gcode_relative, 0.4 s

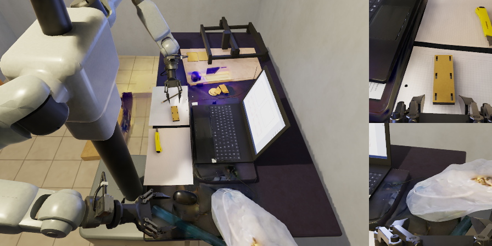R 301 -331 202, 80 22 -56, 27 -96 1, 89. L 263 299 38, 13 -69 -72, -98 -18 0, 53. Camera 345 -538 901, -2 62 -78, 100 3 0

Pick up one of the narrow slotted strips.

T2 G91 G1 X-1.3 Y-7.5 Z-5.8 A0.0 B0.0 C0.0 S51.9
